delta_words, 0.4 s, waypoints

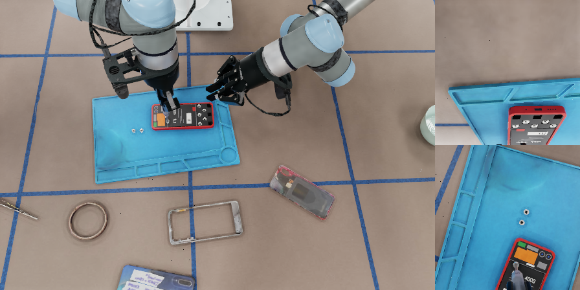R -84 695 413, 0 100 0, -42 0 91, 15. L 24 744 477, -72 69 -4, 6 0 -100, 22. Camera 805, 5 91 41, 100 -5 0

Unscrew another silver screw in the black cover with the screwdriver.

R left 66 away 4 cw 22 close 15 L left 1 tipaway 0
